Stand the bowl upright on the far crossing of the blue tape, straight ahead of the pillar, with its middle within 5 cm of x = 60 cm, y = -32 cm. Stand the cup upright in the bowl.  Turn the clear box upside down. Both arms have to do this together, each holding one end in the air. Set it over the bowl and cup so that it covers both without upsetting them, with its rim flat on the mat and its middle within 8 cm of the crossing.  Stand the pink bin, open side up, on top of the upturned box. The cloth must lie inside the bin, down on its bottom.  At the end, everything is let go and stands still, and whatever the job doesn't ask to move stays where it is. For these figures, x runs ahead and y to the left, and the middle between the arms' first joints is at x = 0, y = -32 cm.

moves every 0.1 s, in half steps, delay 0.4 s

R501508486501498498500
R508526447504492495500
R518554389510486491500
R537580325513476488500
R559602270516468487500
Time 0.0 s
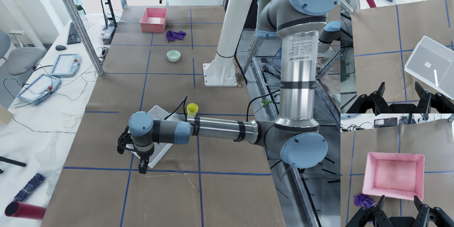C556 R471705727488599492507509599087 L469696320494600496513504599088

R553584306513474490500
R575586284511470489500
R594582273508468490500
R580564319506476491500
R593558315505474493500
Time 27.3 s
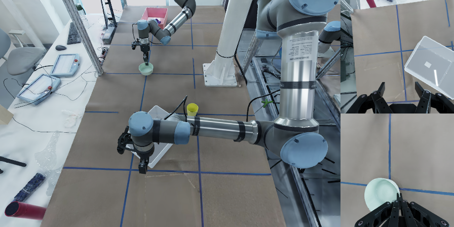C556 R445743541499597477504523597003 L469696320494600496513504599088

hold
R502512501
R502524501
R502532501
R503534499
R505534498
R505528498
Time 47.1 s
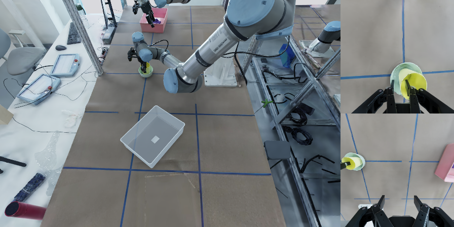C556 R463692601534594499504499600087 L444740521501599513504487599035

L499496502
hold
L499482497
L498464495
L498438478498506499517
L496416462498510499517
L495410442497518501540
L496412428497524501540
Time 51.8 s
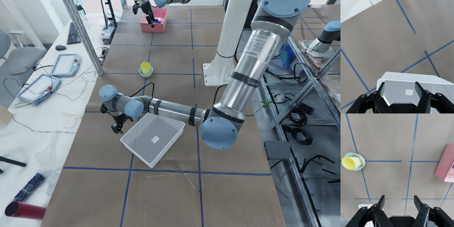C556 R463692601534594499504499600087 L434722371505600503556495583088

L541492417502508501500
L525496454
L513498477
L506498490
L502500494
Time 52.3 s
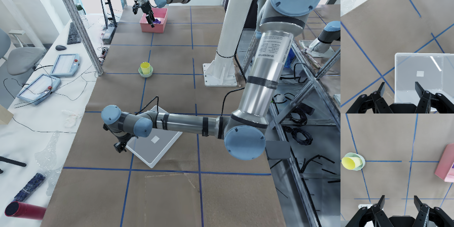C556 R463692601534594499504499600087 L444720348504600505562493578088

hold
hold
hold
hold
L500512500500500500478
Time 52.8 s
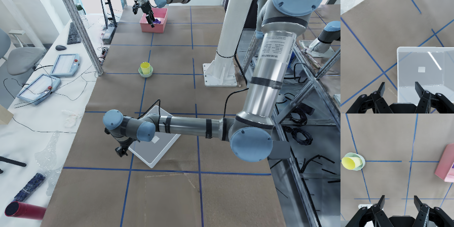C556 R463692601534594499504499600087 L445719346504600505562493578088

L500524500500500500478
L500536500500500500478
L501536503
L501540503500500500460
L501542503500500500472
L501546503500500500472
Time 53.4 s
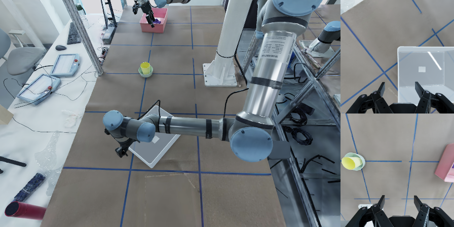C556 R463692601534594499504499600087 L445721346504600505562493578073

L501548503500500500472
L501550503500500500480
L499550502500500500495
L499542504
L499536504
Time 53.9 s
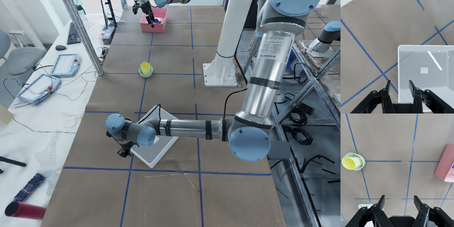C556 R463692601534594499504499600087 L445728346504600505562493578040

L499532504
L499524504
L499518504
L499512504500502500463
L499508504500502500463
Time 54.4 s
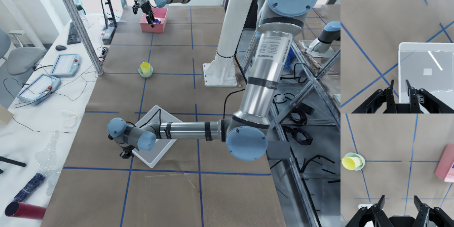C556 R463692601534594499504499600087 L445734346505600505562493578038

L499506504500502500463
L499504504
L499502504500500500471
L499500502500500500487
L499500502500500500495
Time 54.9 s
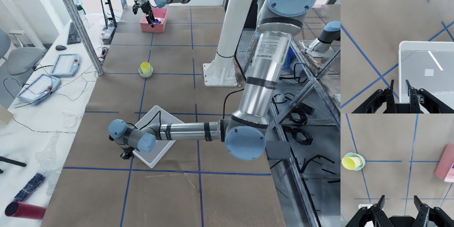C556 R463692601534594499504499600087 L445735346505600505562493578029

L499500502500500500495
L500500500500500500495
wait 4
L502478501
L502458501
L508422518
L515392534
L528382565
L539380593
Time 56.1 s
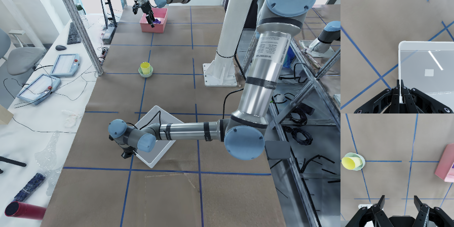C556 R463692601534594499504499600087 L445734347505600505563493578005

L547382615
L552386628
L556390636
L544418606
L546420606
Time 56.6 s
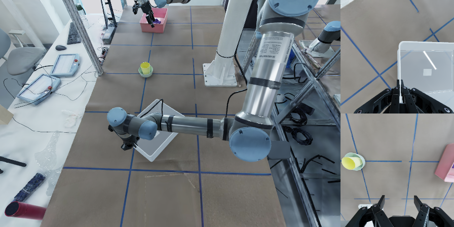C556 R463692601534594499504499600087 L449718357505600505563493578005

L544424601
L546422606
L540430593
L533440580
L524458555
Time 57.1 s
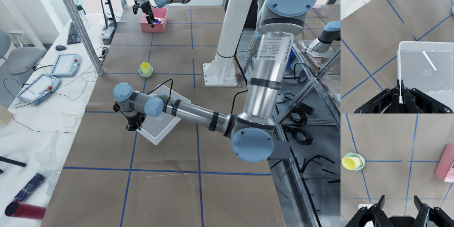C556 R463692601534594499504499600087 L455704375505600505563493578005

L515472534
L508484518
L505490509
L503494503
L501496503
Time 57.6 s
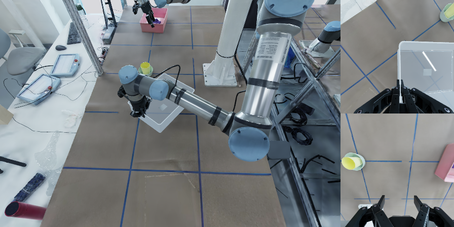C556 R463692601534594499504499600087 L460697385505600505563493578005

hold
hold
hold
hold
hold
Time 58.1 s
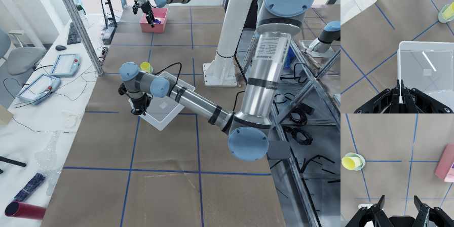C556 R463692601534594499504499600087 L460696386505600505563493578005

L501502503
L500508515500496500495
L501516535498494499495
L502528561496490500495
L503540589494486500495
L506552614491482501495
L513562641491476501495
L521570663491472501495
L530576684493470502495
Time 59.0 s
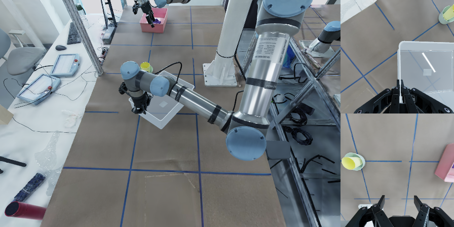C556 R463692601534594499504499600087 L460698391505600504560494580005

L543580702494466504495
L556582716496464505495
L570580726500462504495
L585578731502462505495
L597572732507460505495
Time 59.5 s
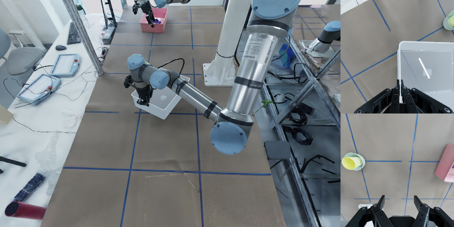C556 R463692601534594499504499600087 L463708414504600500548498588005

L578554677505470504495
L586548674507470503495
L592544670510470502495
L600540675511468500495
L608536674513468501495
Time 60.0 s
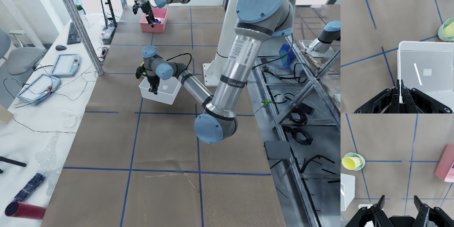C556 R463692601534594499504499600087 L475720450501600501528498596005

L606532662513468499495
L599524642512472498495
L584518615512476498495
L564512583507484498495
L541508553504490500495
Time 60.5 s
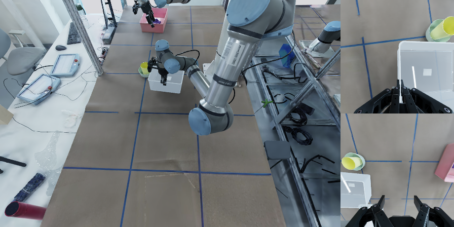C556 R463692601534594499504499600087 L488726473500600506514494599005

L524504531503494499495
L512502518
L507500509
L504500506
L503502503
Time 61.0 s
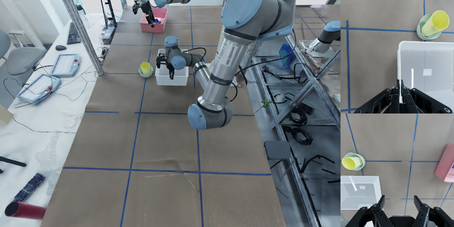C556 R463692601534594499504499600087 L498728487500599510504490599005

hold
hold
hold
hold
L498512499
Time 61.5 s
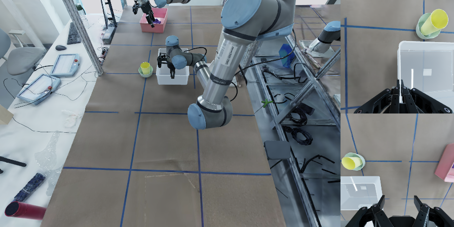C556 R463692601534594499504499600087 L499728488501599511503489599005

L498524499
L498536499
L499538497
L499538497
L501534496
L501526498
L501520498
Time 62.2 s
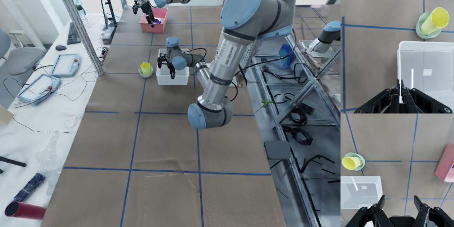C556 R463692601534594499504499600087 L499731488500599511503489599005

L501514498500500500530
L499508497500500500530
L500504496500500500530
L500502496500500500530
L500502496500500500524
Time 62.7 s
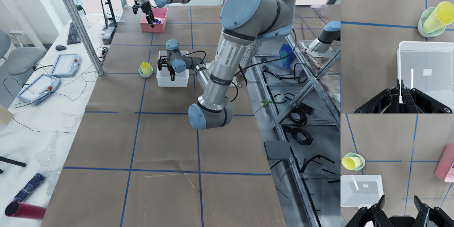C556 R463692601534594499504499600087 L499735488500599511503489599005

L500502496500500500508
hold
hold
hold
hold
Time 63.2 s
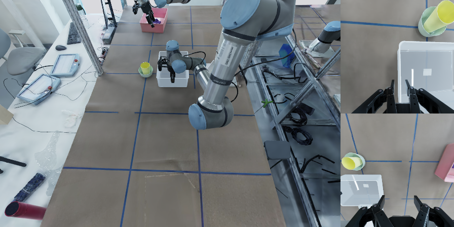C556 R463692601534594499504499600087 L499735488500599511503489599035

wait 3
L499478502
L497456501499500497500
L491446501498502482508
L486442503497502469508
L480450503496504455515
L476458501495504447515
L471464502495504442519
L470466501496504438515
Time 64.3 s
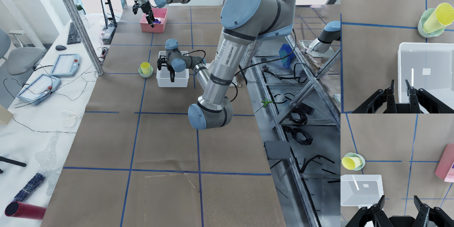C556 R463692601534594499504499600087 L499731488504599511504489599035

L469468503496504438519
L467468502497504437515
L466468504497504437519
L466466504497504437515
L468466505497504437518
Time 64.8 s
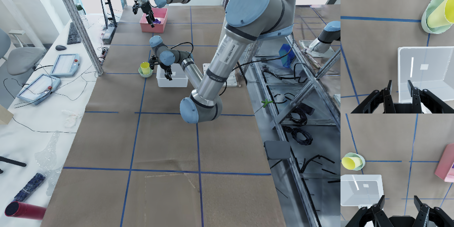C556 R463692601534594499504499600087 L494725487536593507503491600056

L468466505497504437515
L470466505498504441517
L472468506497504443513
L476472506499502454512
L481476505498502462508
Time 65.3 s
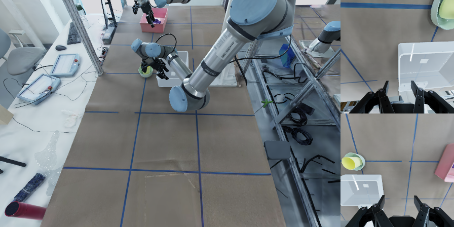C556 R463692601534594499504499600087 L490722487562578503504493600073

L488480504499500476505
L494486504500500485500
L497492501499500491500
L499494502
hold
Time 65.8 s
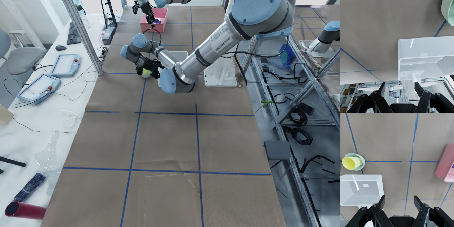C556 R463692601534594499504499600087 L486718488580559501504493600087

hold
R504510491498498495500
R519536469497496480500
R543568435497494460500
R574598396494492439500
